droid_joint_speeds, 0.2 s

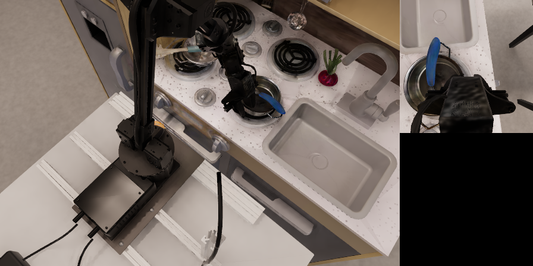R joints 4 14 44 -40 42 132, 231 -58 38, -5 -46 -89, -99 10 0, 24. Camera -101 -211 660, 32 27 -91, 65 -76 0

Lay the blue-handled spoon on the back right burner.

[0.07, 0.09, -0.33, 0.11, 0.54, 0.11, 0.56]
